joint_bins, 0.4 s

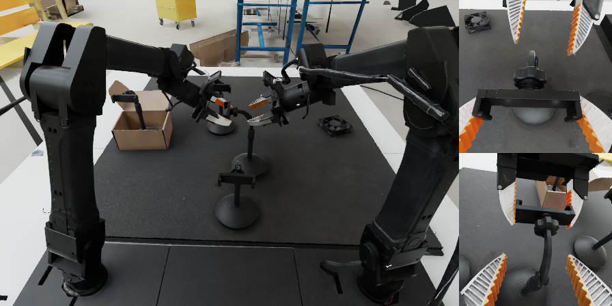R joints 19 98 71 -26 -50 -59, 369 -55 210, 19 84 -51, 98 -10 20, 58. L joints -16 114 89 -40 55 61, 387 17 196, -2 -86 -51, -100 3 -1, 73. Camera -207 -4 561, 76 2 -65, 2 -100 0

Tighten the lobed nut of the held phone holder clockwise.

127 135 141 117 123 118 166 128 128 128 128 128 128 163
